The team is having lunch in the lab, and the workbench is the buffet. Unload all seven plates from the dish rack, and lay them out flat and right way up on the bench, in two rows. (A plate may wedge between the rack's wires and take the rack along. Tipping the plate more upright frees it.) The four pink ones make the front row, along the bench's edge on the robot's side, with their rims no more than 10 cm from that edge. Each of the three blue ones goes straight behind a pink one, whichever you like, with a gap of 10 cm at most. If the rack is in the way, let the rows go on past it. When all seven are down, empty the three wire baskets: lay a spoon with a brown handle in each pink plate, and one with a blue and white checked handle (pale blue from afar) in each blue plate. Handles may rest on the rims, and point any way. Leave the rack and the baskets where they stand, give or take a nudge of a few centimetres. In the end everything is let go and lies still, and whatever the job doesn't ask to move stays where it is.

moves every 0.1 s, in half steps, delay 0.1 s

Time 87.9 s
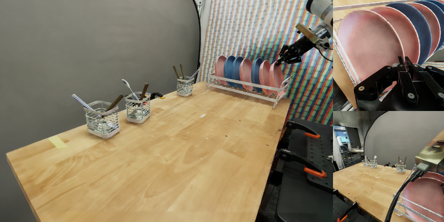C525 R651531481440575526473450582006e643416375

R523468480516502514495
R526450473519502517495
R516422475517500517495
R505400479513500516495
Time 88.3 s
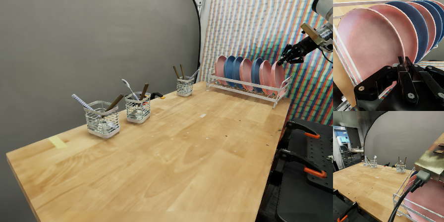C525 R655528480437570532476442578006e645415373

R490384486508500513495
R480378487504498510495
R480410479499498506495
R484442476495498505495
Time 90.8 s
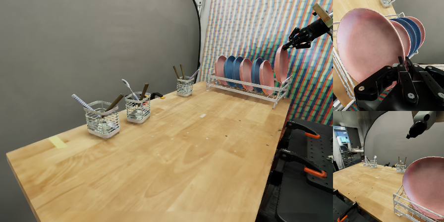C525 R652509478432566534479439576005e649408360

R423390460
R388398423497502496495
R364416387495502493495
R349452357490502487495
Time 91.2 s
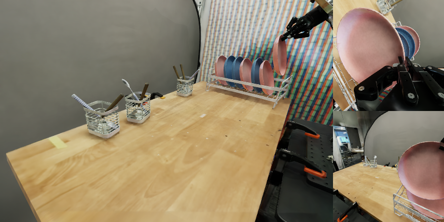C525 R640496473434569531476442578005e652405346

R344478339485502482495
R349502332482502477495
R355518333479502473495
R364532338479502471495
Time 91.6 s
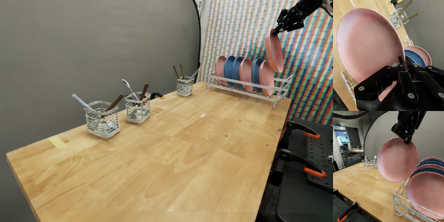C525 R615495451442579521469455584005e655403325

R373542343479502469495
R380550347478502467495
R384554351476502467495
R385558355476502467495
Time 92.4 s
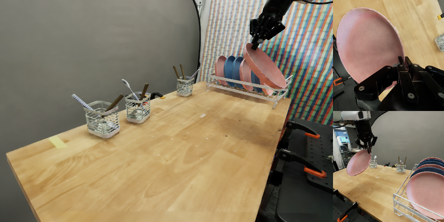C525 R574511405471596497459490591005e650405311

R378572362470500468495
R373572367469498469495
R365572368466498467495
R361574369464498467495
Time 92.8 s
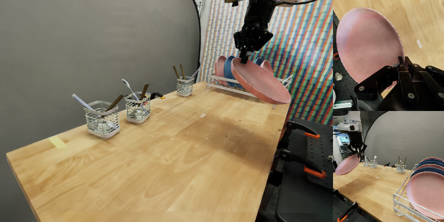C525 R558522382487598485459508591005e643404318

R357576367464498467496
R352580366462498468495
R352582364460498468495
R350584363461500470495
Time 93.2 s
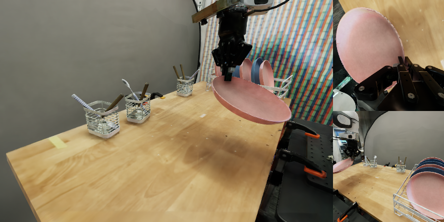C525 R539532362503596472461527588005e628405335

R348586363463500470495
R348588363468500475496
R347590361472500480495
R350592363480500487496
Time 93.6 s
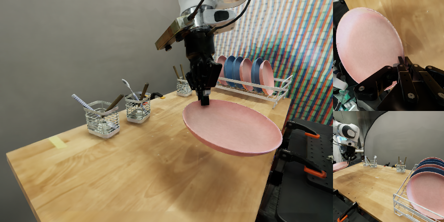C525 R520545341514590460465543583005e608416351

R354594364484500490495
R360594375489500496495
R365596384493500497496
R383592406
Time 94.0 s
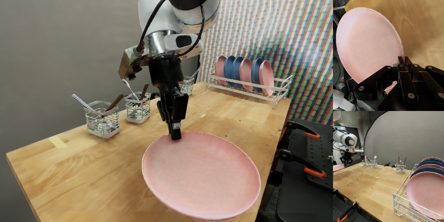C525 R502558321518588456466548581005e590431355

R398590421
R420580444
R437572464
R454558479
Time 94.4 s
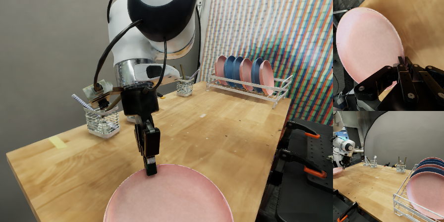C525 R492570311519587455467549581005e579444353

R466550489e471546482
R475534494e479530481
R478520491
R481508485492502503495
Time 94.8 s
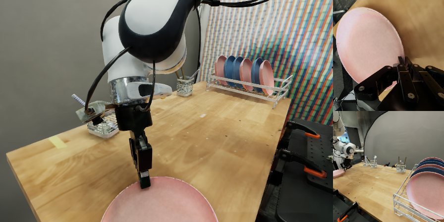C525 R490577312520588457467547582005e575449351

R481502483492502503495
R483500485490502504495
R485502484492500503495
R485502484492500503517
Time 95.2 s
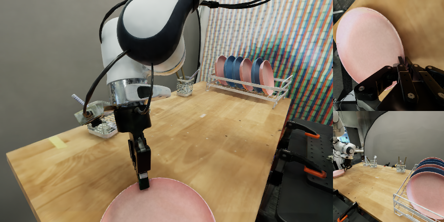C525 R489577311520588457467547582005e574450350

R485504484492500503517
R488504486492500503516
R493506493494500503506e494504489
R495506497e496502488
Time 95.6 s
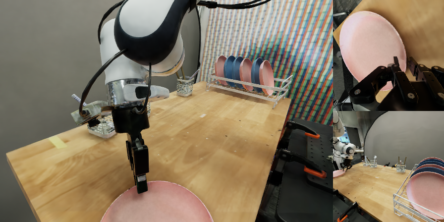C525 R488577310519587455468549581023e574450350

R496506499
R498502498
hold
hold
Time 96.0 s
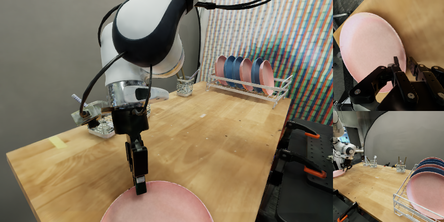C525 R488577309518587454467550580023e574450349

hold
hold
hold
hold
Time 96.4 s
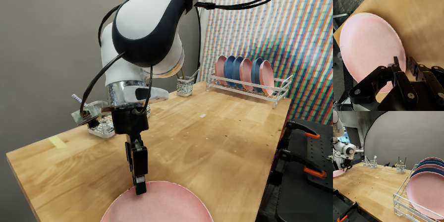C525 R487577310518587454467550580023e574450349

hold
R502480514
R505460528
R527438556500500500514
R556422580500498498514
R597416608499498496511
R630416625
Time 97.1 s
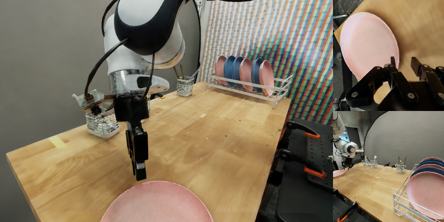C525 R488570319516587454466549580037e578444352

R653422631
R667426629
R672430624e614384504
R674432619e612392492
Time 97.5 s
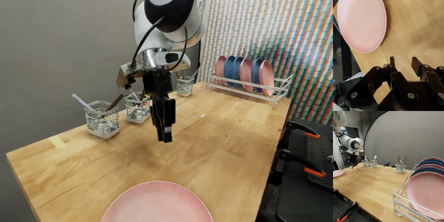C525 R505561340517587453467550580037e590432357

R671434618504498497500
R671434616
R669436614508496501500
R669438614511494504500
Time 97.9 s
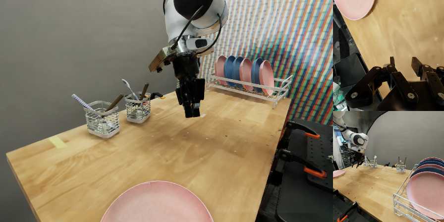C525 R525554361516588454466548581037e603420357

R668440612517492507500
R668444612522490509500
R669446614531488513500
R667450618539484516500
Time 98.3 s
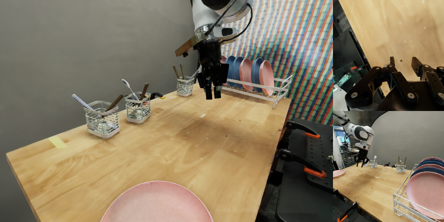C525 R544546380510591461461540583037e617411353

R669452618543484517500
R669454616544482519500
R669454614544482519500
R666456613544482519500
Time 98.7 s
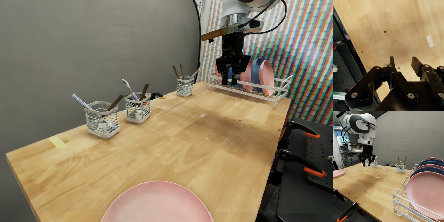C525 R564539402500598480452517586037e631405344

R664456611543484517500
R662458609543484517500
R658458608541482518500
R655460606541482518500
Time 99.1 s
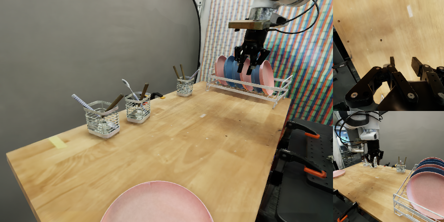C525 R585532423488599501446492584037e642403336

R649462607539482518500
R643464604537484518500
R635466606538484520500
R629466607538484520500
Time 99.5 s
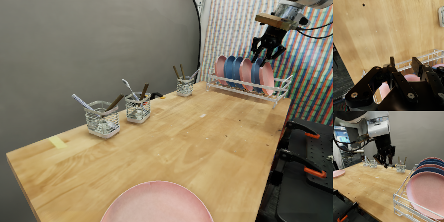C525 R607525443476595520443469576037e649403334

R623468609538484520500
R616468617536482520500
R607472622533482517500
R602478625531484513500
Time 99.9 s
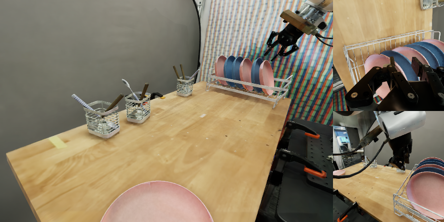C525 R627519459462585537445447565037e653403338

R584490616522486509500
R572500608514488502500
R543510576506492497500
R520518545501494494500
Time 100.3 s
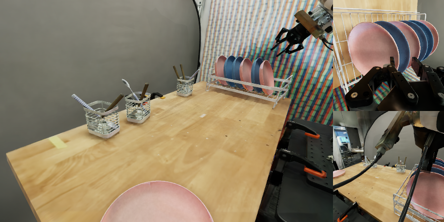C525 R640515474455577545446437555037e650404347

R501520520497496494500
R497518505495496497500
R496512499
R497510496
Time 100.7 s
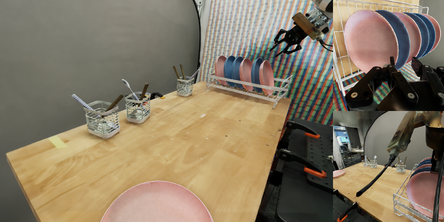C525 R640517478457579544444438555037e645405352

R499508496
R501506496
R503504495
R504502497
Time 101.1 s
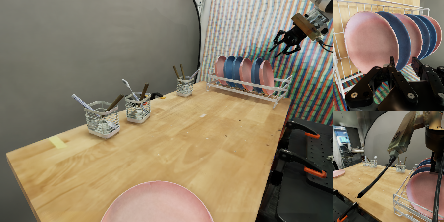C525 R640518477456579543443439555037e645406353

hold
hold
hold
hold
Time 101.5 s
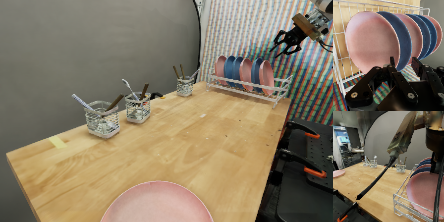C525 R640518477456579543444439555037e645406353

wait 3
R491516508
R483532517
R474546525498500498500
R471556533
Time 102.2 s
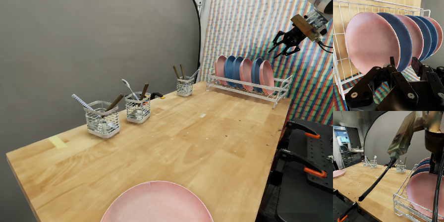C525 R638520478456579542443439555037e642407355

R475556534
R479550534
R488534528
R496520523
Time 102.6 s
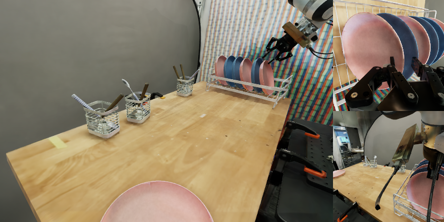C525 R634528481457581540441441556037e636409362

R499506516
R500498512
R498498511504504501464
R498498511505504503464
